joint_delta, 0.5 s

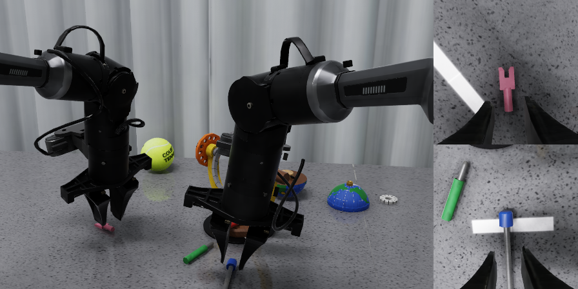R joints 48 97 -78 -3 58 55, 280 -29 45, 20 17 -96, -6 -98 -19, 19. L joints -26 108 -88 16 66 -83, 392 177 34, 24 14 -96, 78 -62 10, 24. Camera -311 -83 391, 94 12 -32, 13 -99 0

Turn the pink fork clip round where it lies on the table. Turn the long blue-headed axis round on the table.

R503507502489490500501 L500506499500500487499
